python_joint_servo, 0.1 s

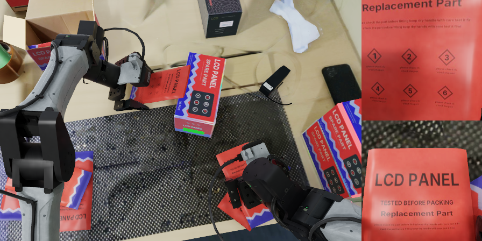R joints 45 86 32 -4 14 22, 252 -113 23, 53 19 -83, 34 -94 0, 98. L joints -7 152 130 -66 49 95, 492 122 35, -6 -76 -65, -98 17 -11, 98. Camera 108 56 747, 37 -2 -93, -7 -100 0
right.servo_j([0.789, 1.500, 0.555, -0.075, 0.246, 0.379])
right.gripper.move(0.098)
left.servo_j([-0.122, 2.647, 2.271, -1.151, 0.861, 1.651])
left.gripper.move(0.098)

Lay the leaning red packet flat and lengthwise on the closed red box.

left.servo_j([-0.126, 2.663, 2.293, -1.150, 0.881, 1.648])
